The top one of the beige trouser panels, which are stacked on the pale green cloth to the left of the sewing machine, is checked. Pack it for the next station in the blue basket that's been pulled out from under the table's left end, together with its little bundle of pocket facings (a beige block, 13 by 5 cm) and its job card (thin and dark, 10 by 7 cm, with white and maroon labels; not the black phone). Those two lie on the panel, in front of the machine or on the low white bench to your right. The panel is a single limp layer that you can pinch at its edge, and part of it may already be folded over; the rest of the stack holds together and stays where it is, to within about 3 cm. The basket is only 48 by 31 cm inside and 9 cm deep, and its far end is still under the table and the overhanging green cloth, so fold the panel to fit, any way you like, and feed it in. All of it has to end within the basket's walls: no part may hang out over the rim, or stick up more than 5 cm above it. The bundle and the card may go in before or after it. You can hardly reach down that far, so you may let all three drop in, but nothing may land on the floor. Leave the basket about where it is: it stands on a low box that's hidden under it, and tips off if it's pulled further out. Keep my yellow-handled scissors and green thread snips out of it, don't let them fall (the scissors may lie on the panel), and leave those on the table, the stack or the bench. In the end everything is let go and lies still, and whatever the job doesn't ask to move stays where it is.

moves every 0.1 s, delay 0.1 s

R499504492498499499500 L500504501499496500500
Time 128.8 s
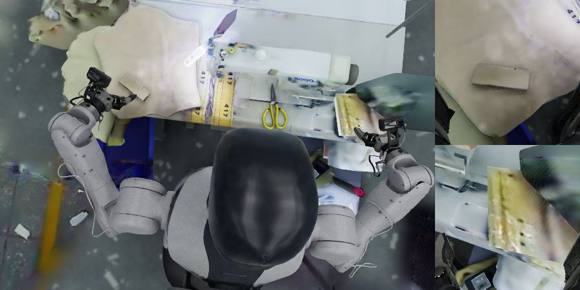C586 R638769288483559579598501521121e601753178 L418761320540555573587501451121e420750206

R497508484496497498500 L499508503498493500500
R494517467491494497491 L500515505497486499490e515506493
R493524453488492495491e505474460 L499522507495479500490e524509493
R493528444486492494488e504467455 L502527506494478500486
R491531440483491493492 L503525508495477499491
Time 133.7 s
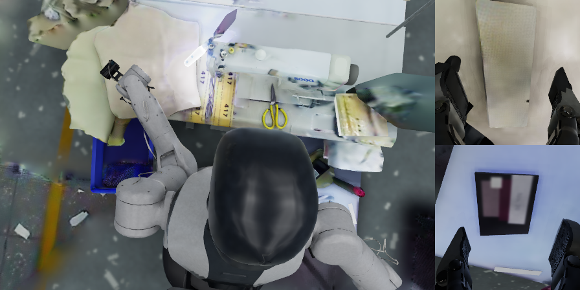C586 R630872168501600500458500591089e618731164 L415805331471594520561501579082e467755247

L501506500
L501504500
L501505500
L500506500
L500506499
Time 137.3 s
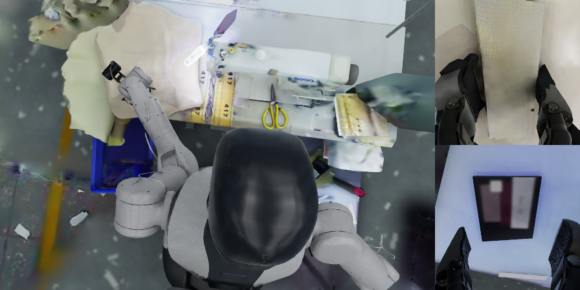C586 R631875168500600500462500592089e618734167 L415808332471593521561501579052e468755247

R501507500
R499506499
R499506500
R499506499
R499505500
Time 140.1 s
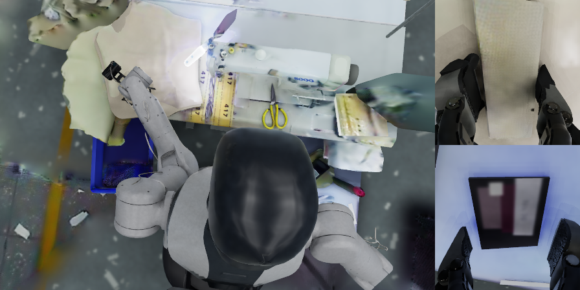C586 R633879168500600500463500593084e616739171 L415808332471593521561501579052e468755247

R499501502
R499501502
hold
hold
R501505500500500500492
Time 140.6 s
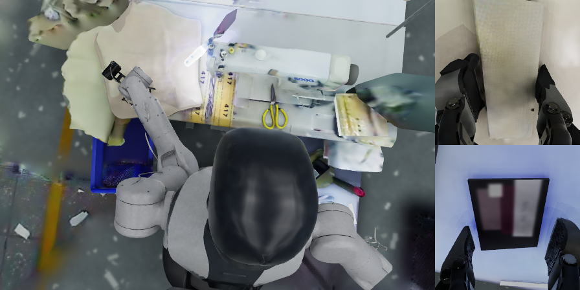C586 R632880168500600500463500593080e616739171 L415808332471593521561501579052e468755247

R501507500500500500492
R500504501500500500494
R501506500e493509504
R500500500
R500500500
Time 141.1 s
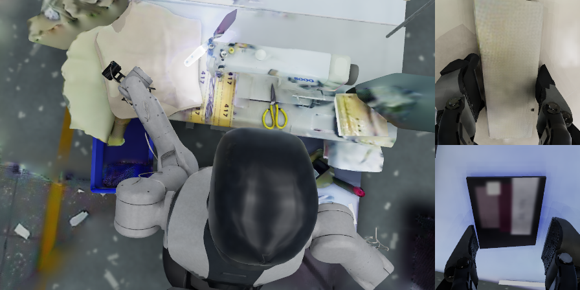C586 R633879168500600500463500593072e617738171 L415808332471593521561501579052e468755247

R498498501
R500498501
R502499499
R502500499
R502500499
hold
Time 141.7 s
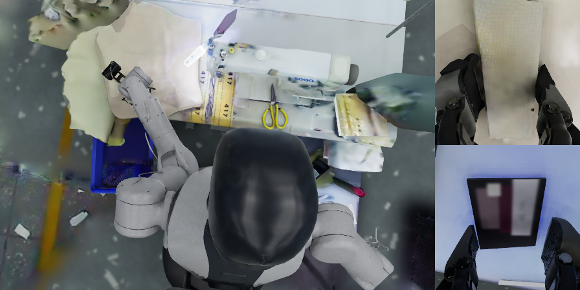C586 R632879168500600500463500593072e617738170 L415808332471593521561501579052e468755247

hold
hold
R500500501500500501495
R500499500500500501495
R501499500500500500493
R501500500500500500495
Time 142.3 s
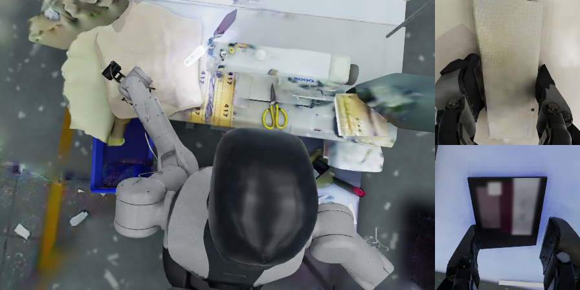C586 R632879169499600500463500593067e617738171 L415808332471593521561501579052e468755247

hold
hold
hold
hold
R499500500500500500495
R499500500500500500495
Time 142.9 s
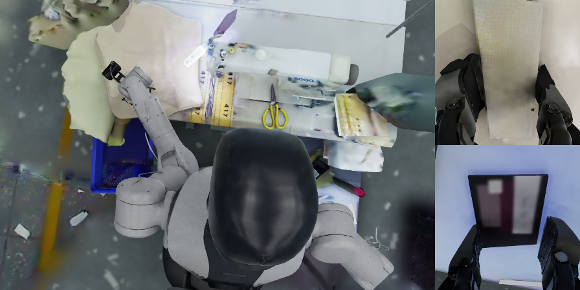C586 R633879168499600500463500593063e617738171 L415808332471593521561501579052e468755247

hold
hold
hold
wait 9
R501500498500500500517
R501500497500500500517
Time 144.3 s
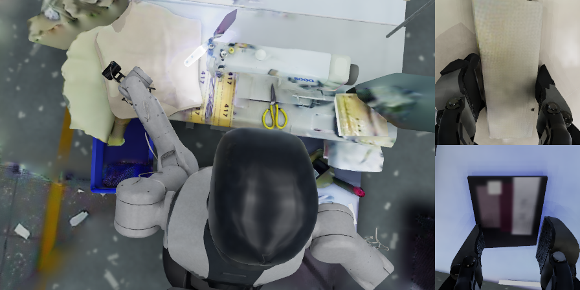C586 R632879169499600500463500593062e617738171 L415808332471593521561501579052e468755247

R501500497500500500508
hold
R501501499
hold
R500501501
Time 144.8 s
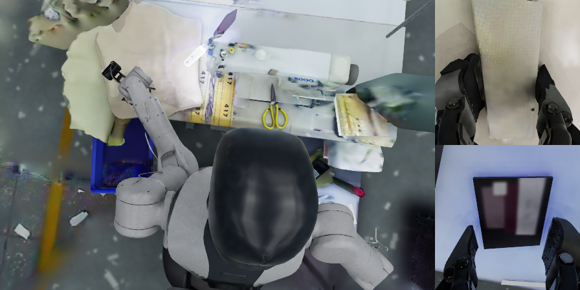C586 R633879167499600500463500593074e617738170 L415808332471593521561501579052e468755247

R500501502
R500502501
hold
hold
R500501500
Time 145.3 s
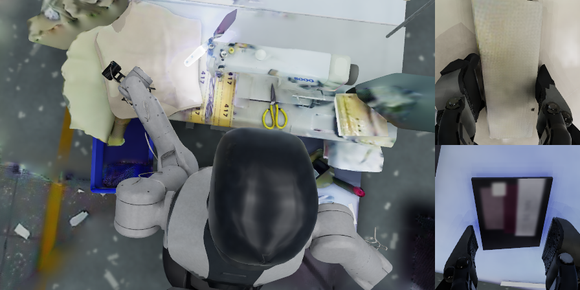C586 R633879168499600500463500593074e616739171 L415808332471593521561501579052e468755247

hold
R500501500
R500501500
R500502500
R500501500500500500493
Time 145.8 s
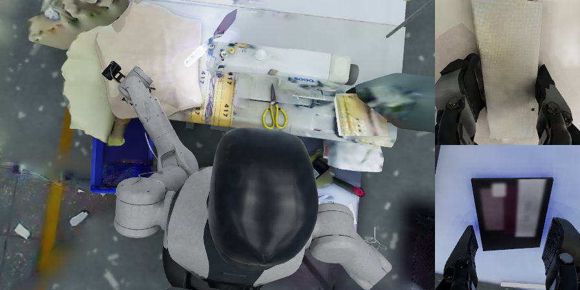C586 R633880168499600500463500593074e616739171 L415808332471593521561501579051e468755247

R500500500500500500493
R500500500
hold
hold
hold
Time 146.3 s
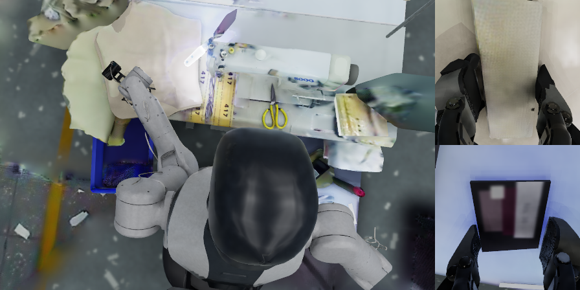C586 R632880168499600500463500593067e616739171 L415808332471593521561501579051e468755247

hold
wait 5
R500500500500500501487
R500500500500500501487
R501500500500500500491
R500500501500500500491
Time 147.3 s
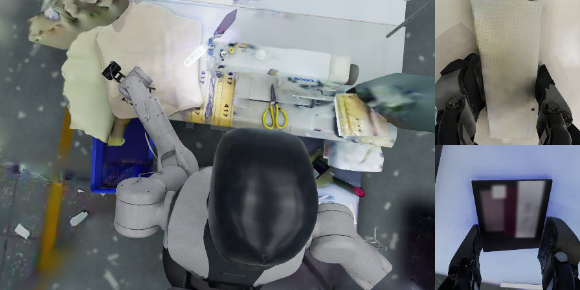C586 R632879168499600500463500593063e617739171 L415808332471593521561501579051e468755247

R500500501500500500491
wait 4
R500491500500499501490 L499493495
R501482500499499502490 L496486492499500499490
R504462499497498505490 L486473480499498500490
R505446501497497507490 L477463470500496501490
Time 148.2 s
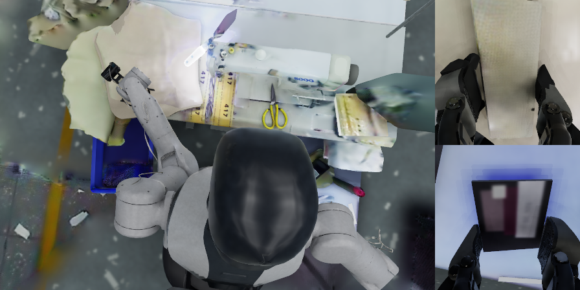C586 R632874169496600499463499593063e621732171 L415805329473594520561501579051e468755246

R508437507496495508490 L467474458501493502490
R506436511495495508490 L466490451501490501490
R505438521496496508490 L464503445500489501490
R504441526496496508490 L464505446500489501490
R503446532495495508490 L463507445500489501490
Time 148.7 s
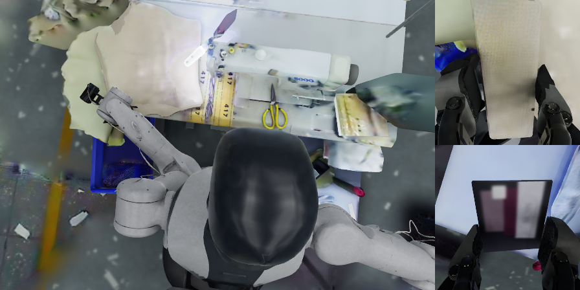C586 R634844178482598496463497593063e640704185 L399798306469594516550501587051e471756239

R502450533493493508490 L463506446500490502490
R505451538493493507490e491463574 L461506445500490503490
R506453548496496506490e487458547 L461506445500489503490
R502457555498499505490 L463511445501489502490
R499460555498499504490 L465515447502490501490
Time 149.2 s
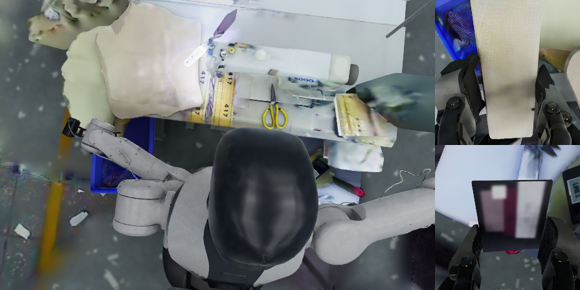C586 R634820198468594486459500591063e641685228 L382803279465593512533501594051e467759228

R494463556499500504490 L471527449502492499490
R490465556500500503490 L475536453503493498490e485502463
R484469557500501502490 L485547460505494497490e487500460
R480472559500501502490 L489552462504496497490
R475476559501501502490 L498558471505498495490
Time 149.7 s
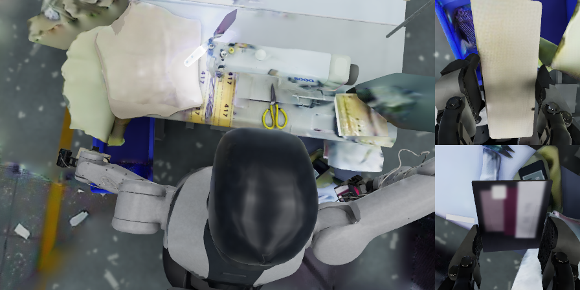C586 R628802226462591484462500593063e631669240 L370820258466593515521492597051e462759214

R472480558501502500490e486479505 L500559477507498495490e487498479
R467483556501502500490e488484504 L502560486508498495490e480498480
R464486557502502500490 L502562488508499496490
R462489554501503499490 L503561503510499496490
R459491551501503498490 L503560511511497496490
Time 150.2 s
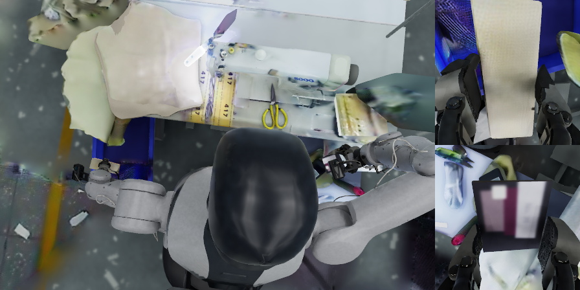C586 R612793254461591487468500595063e624660245 L371852250473592529518475595051e454759208

R454494546501503497490 L503549520512498497490e460499509
R451497543501503497490e489502513 L504541520510498498490e457496510
R447500538501503497490e490506514 L502528511505500499490
R444502537501504497490 L502517509503500499490
R442505530500503497490 L498506508502500500522
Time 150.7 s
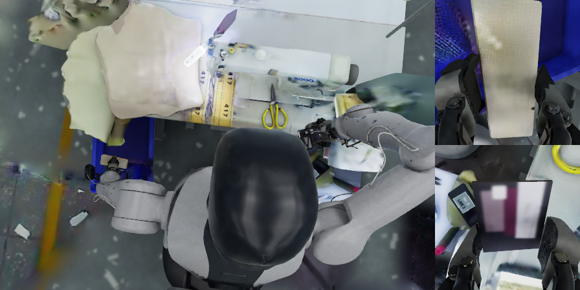C586 R588791278466594493477500597063e616660252 L372873257475587543513459590051e438758213

R441508528501503496490 L498501505501500500522
R440510526501504495490e473515527 L498498504500500501518
R439511524500503494490e471518526 L498498504
R439513524500504494490 L500499504e496499495
R439515524501504494490 L501500503e495498495
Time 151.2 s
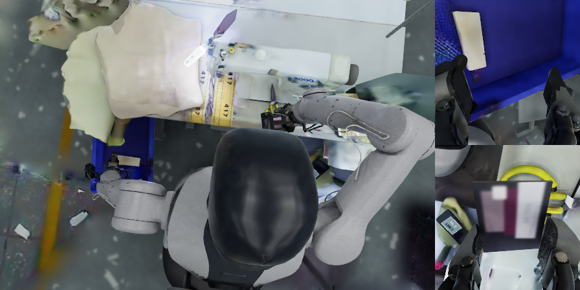C586 R559795293475597497487500599063e601666265 L372873258474586544512458590071e435758215

R442521524501503491490
R444527524501504489490 L498499500
R452529520501503489490e450538517 L499499502
R461528515500503489490e457539510
R474521510500502493490
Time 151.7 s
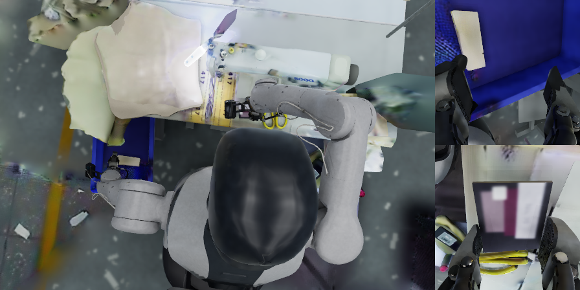C586 R534806305493600500497500600063e577679276 L372873259475586544513458590071e435758214

R482515506500501496490
R494508502
R497503500
hold
hold
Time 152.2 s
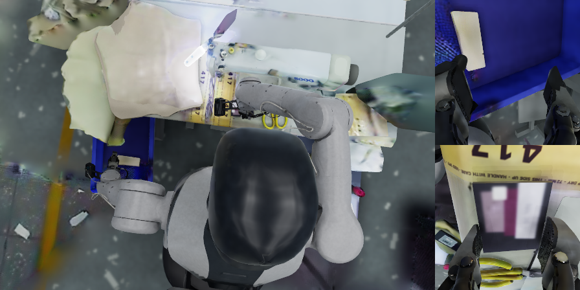C586 R528811307499600500499500600063e568687277 L372873259475586544513458590071e434757214

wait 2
R500503499
R500506499
R501506500
R501505501
R500505501
R500505500
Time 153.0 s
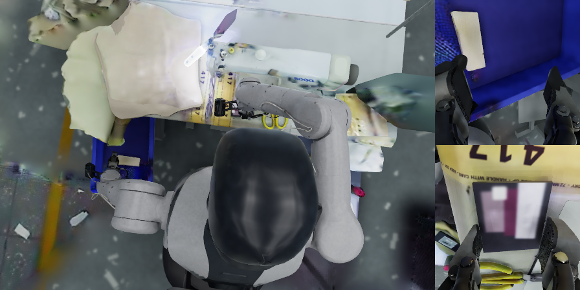C586 R528813307499600500499500600063e568688277 L372873259475586544513458590071e434757214

R500504500
R500503500
R500500500
hold
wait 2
R500500500500500500523
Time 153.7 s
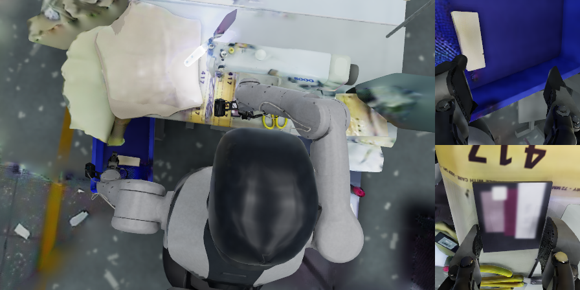C586 R528814307499600500499500600063e568689277 L372873259475586544513458590071e434757214

R500500500500500500523
R500500500500500500516
hold
hold
hold
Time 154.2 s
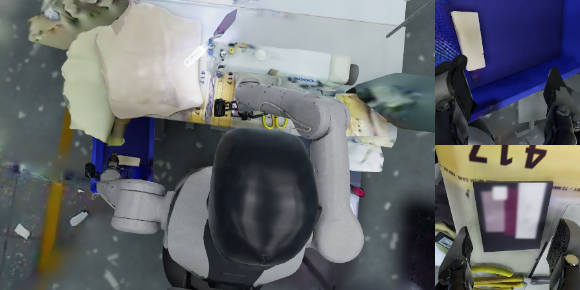C586 R528814307499600500499500600085e568688277 L372873259475586544513458590071e435757213

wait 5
R501491499 L500495497497502501500
R502482498 L499490494493503502500
R509462495500501501500 L500480488486506503496
R515447493501501502500 L500472483480509505500
R524439492501502503500 L496464483478512507493
R530439490501503505500 L497462482477513507495
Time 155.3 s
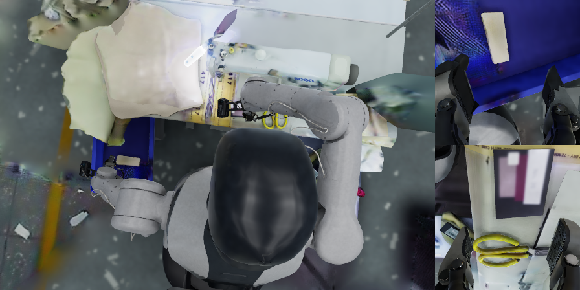C586 R532798303497600499499501600085e576675274 L370864252472593523524483596068e441757204

R535441489501504506500e557455472 L496453488480515505494
R537443489501505507500e561462465 L497445494482517503500
R537443488501505508500 L493439504489518501500
R538443488502505507500 L493438514496518498500
R537444488502505507500 L492439518499517496500
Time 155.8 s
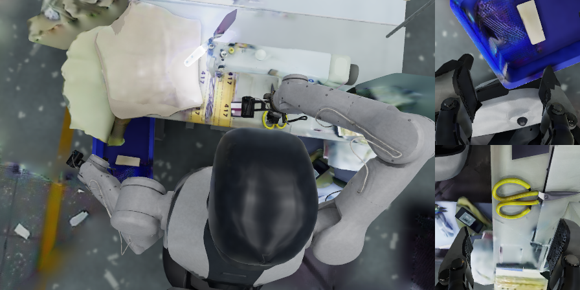C586 R549770296486599500505501600085e601654258 L369838249472596503551512585061e438752192

R537444488502505507500 L492440520501517495500
R532451491502504506500e542493446 L493442527503517496500
R527459493502504506500e535500453 L495445532503517496500e461481499
R517472495501503505500 L499453543504517497500e457480505
R512482498501502502500 L500460547503518499500
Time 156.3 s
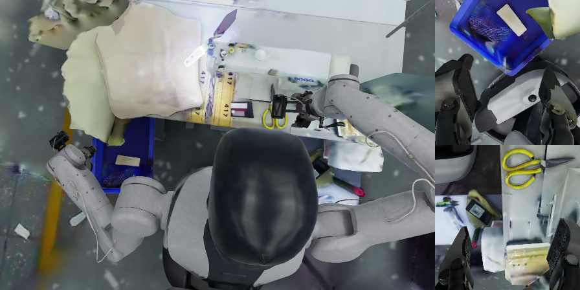C586 R565746291476597502512500599085e620647235 L368809263484598514575503566061e422745190

R505492499 L506473554504517500500
R502497499 L507479561506516501500e468488525
L511487563506515501500e468485527
L509490561505514503500
L511493562506513503500
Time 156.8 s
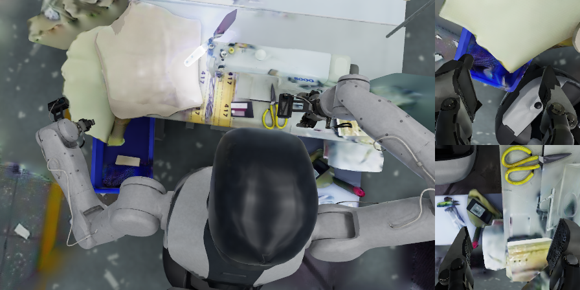C586 R567743290475597503513500599085e622646230 L371797292489596527591499542061e406738202

L511492564507513502500
Re504504500 L511493564506513502500e481487542
Re504505500 L511494565506513502500e482485545
L509499563504512502500
L510504563503510501500
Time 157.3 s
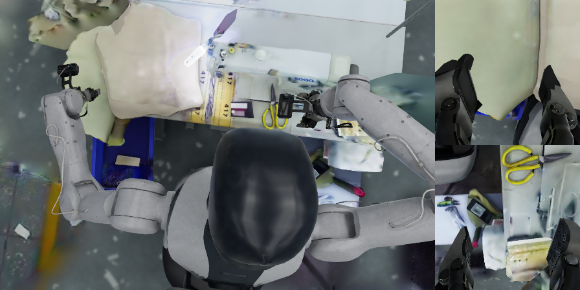C586 R567743290475597503513500599085e623647230 L376794324493592539598500519061e398734223

L509508563502509501500
L508512563501508501500
L507514555500505500500
L509514546500504499500
L507510531
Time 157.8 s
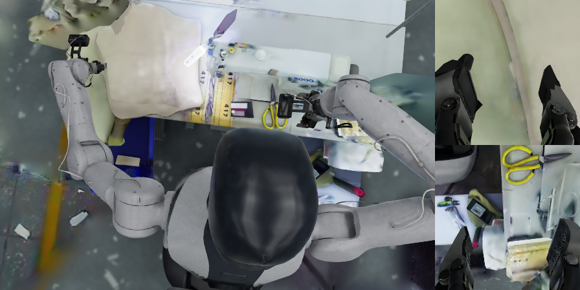C586 R567743290475597503513500599085e623647230 L379801353497591542600501504061e404731252

L505506520
L503502510
L503500504
L502500501
L502501500
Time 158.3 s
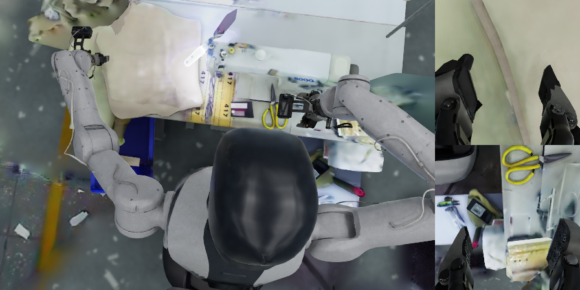C586 R567743290475597503513500599085e623648230 L380803360498591542600501504061e409728263

L502500501
L502500500
L502500500
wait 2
Le491488501
Le482476501
L493500498498501503500e481469504
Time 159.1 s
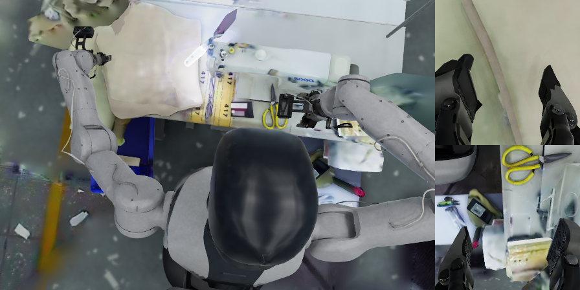C586 R567743290475597503513500599085e623648230 L383803360500590543600498504061e407726263

L492500497498501503500e485466508
L484494500501498503500e487471505
L478494498501496504500
L478496496500496503500
L484495499502496501500
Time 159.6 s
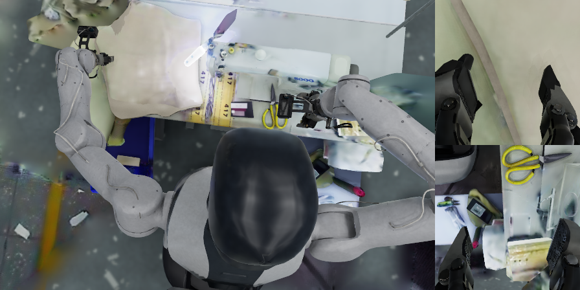C586 R567743290475597503513500599085e623648230 L384805360500592540600500500061e403717265

L485495499502496501500
L485496499501496501500
L484496498501496501500
L489496499501497501500
L495498500
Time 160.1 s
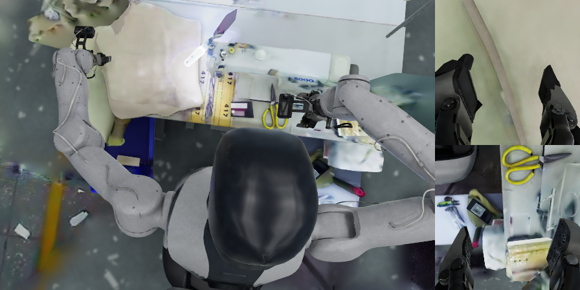C586 R567743290475597503513500599085e623648230 L381804360499591541600501502061e402716265

L497499500
L498499500
hold
hold
hold
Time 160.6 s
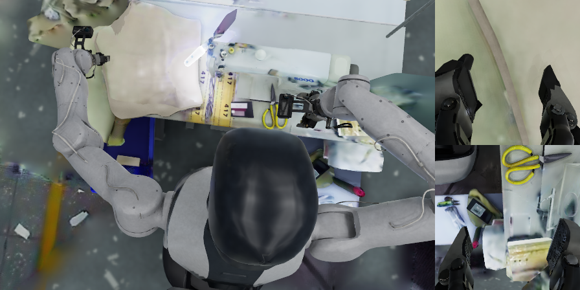C586 R567743290475597503513500599085e623648230 L381803360498591541600501503061e402715265

hold
L500503500
L500505500
L502507500
L503507501
L503507501
L503506501
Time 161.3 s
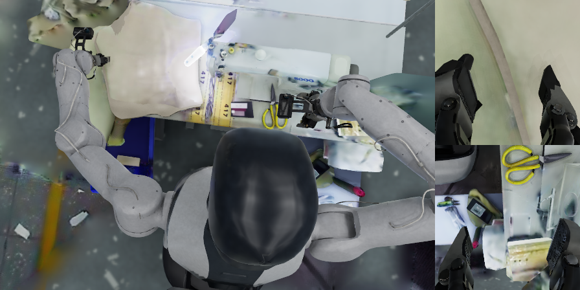C586 R567743290475597503513500599085e623648230 L380806360498591541600501504061e403716265

L503506501
L502506501
L502505501
L502505501
L502506501
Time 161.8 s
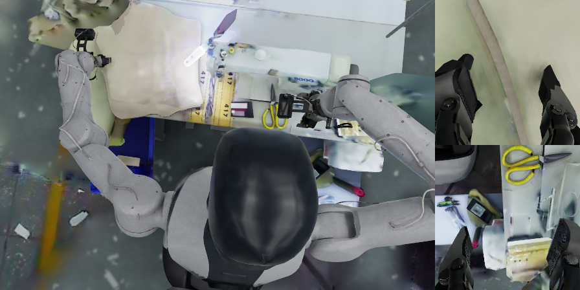C586 R567743290475597503513500599085e623648230 L380808360498591541600501504061e405718267

L502505501
L502505501
L502506500
L500500500
L500500500500500500500
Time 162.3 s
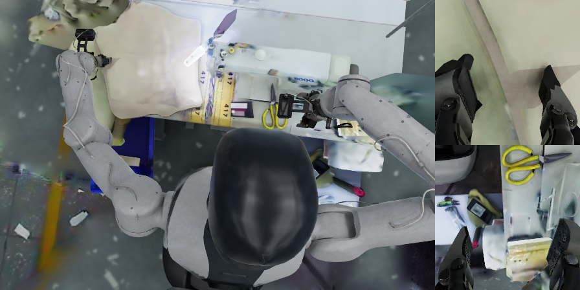C586 R567743290475597503513500599085e623648230 L380810361498591542600501504061e407719269

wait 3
L500500499
L500500499500500500460
L500500499500500500460
L499501499499500500460
L501502499499500500470
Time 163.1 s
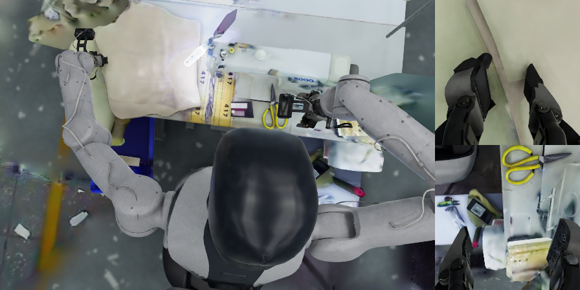C586 R567743290475597503513500599085e623648230 L380809361498591542600501504024e407718268

L503501501500500500482
L503500500500501500491
L499500499500500500492
L499500499500500500492
hold
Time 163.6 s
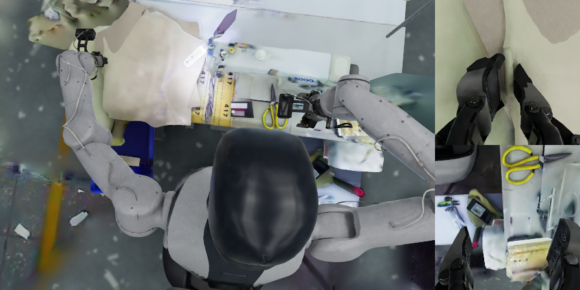C586 R567743290475597503513500599085e623648230 L380810361498591542600501503009e407718268

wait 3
L499498500
L499496500
L500495500500500500516
L500495500500500500516
L501494495498500500521
L501494491496500500511
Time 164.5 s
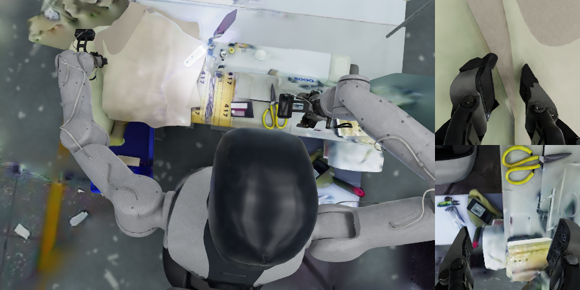C586 R567743290475597503513500599085e623648230 L380809359497591540600501503024e405718267

L501495491496500500506
L501497492496500500500
L501498496
L500498500
L500498502
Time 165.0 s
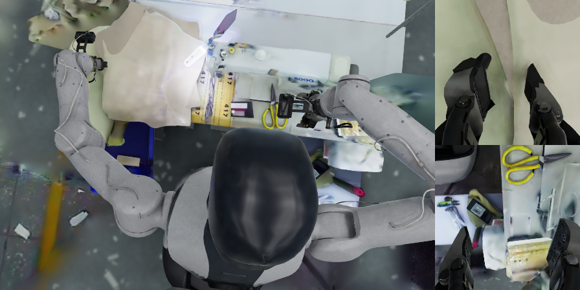C586 R567743290475597503513500599085e623648230 L380808355497594534600502503032e402716265

L500498502
L501498502
L502498503
L501498502
L500498502
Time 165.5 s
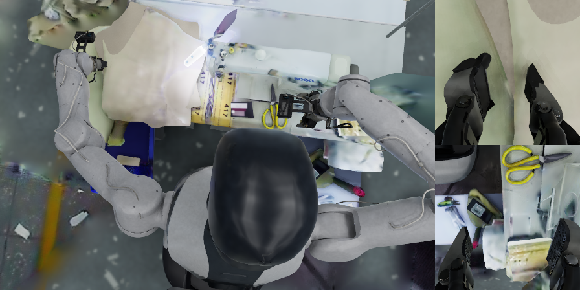C586 R567743290475597503513500599085e623648230 L380808355497594534600502503032e402716265

L501499501
hold
hold
hold
hold
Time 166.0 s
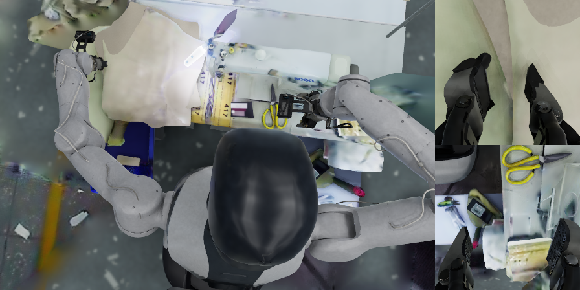C586 R567743290475597503513500599085e623648230 L380807355497594535600502503032e402716265

L500503500
L500505500
L502506500
L503506500
L502507500
L502507500
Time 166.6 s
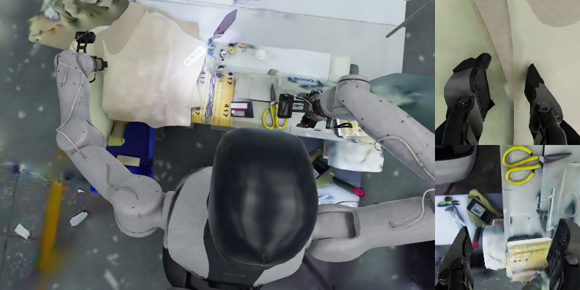C586 R567743290475597503513500599085e623648230 L380809355497594535600502504032e403717265

L500500500
L500500500
hold
hold
hold
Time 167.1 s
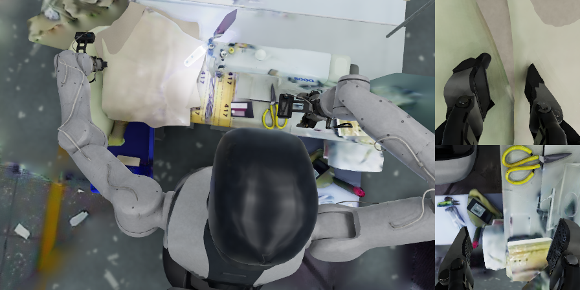C586 R567743290475597503513500599085e623648230 L380809355497594535600502504032e404717266

L502500500
L502500500500500500468
L501500500500500500468
L498500499500499500481
L499501499500499500492
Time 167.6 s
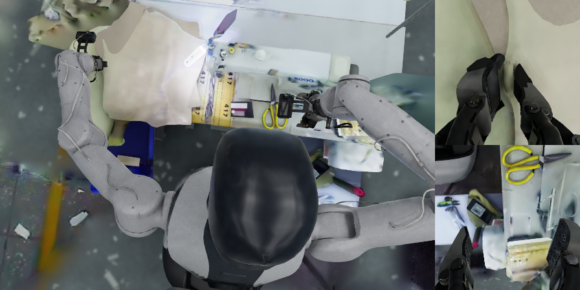C586 R567743290475597503513500599085e623648230 L380809356497594535600502503009e404717266

L499500499500500500492
L500500500500500500492
hold
hold
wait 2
L502491499501501500492
